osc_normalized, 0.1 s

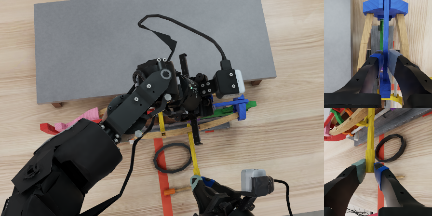R 176 -61 91, 75 48 -46, 3 -72 -69, 11. L 313 -101 118, 0 -50 -86, -100 -2 1, 5. Camera 130 14 824, 26 -3 -97, -12 -99 0

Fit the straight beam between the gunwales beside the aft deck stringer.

[0.012, 0.000, 0.000, 0.000, 0.000, 0.000, 1.00, 0.000, 0.000, 0.000, 0.000, 0.000, 0.000, 1.00]
